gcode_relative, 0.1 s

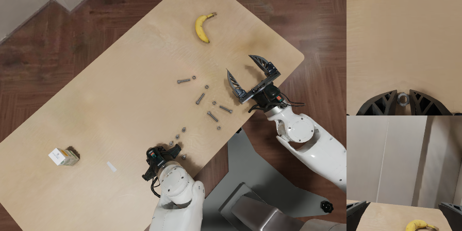R 504 -234 182, 99 -9 11, -10 -98 16, 79. L 513 147 46, 60 -5 -80, -2 -100 5, 12. Camera 409 138 892, 17 -15 -97, -69 -73 -1

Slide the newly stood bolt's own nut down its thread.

T2 G91 G1 X-14.6 Y-7.0 Z5.9 A-0.2 B-3.5 C-4.0 S5.9
